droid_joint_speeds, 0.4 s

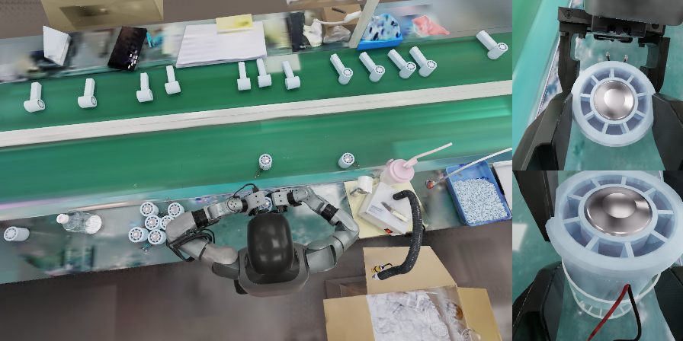R joints -39 -49 41 -11 27 10 55, 207 -8 52, -10 86 -51, 99 11 -1, 55. L joints -72 73 -66 -38 -74 34 -10, 206 0 100, 12 -76 -63, -98 -18 4, 47. Camera 25 45 1111, 30 -2 -95, -8 -100 0

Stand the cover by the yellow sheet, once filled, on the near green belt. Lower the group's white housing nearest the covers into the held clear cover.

[0.00, 0.00, 0.00, 0.00, 0.00, 0.00, -0.01, 0.48, 0.09, -0.05, -0.04, 0.05, 0.13, -0.06, -0.01, 0.59]
